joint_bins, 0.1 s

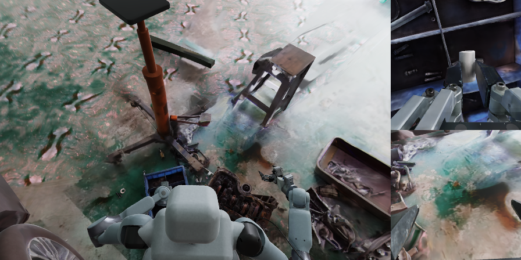R joints -101 43 69 106 35 -29 -40, 428 -456 396, 76 29 -58, 38 -93 3, 101. L joints 59 -44 18 -114 -108 30 -67, 268 154 132, 12 -10 -99, 11 -99 12, 16. Camera -86 -3 1631, 54 1 -84, 3 -100 1

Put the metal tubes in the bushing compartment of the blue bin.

128 128 128 128 128 128 128 255 125 117 134 141 136 129 134 0
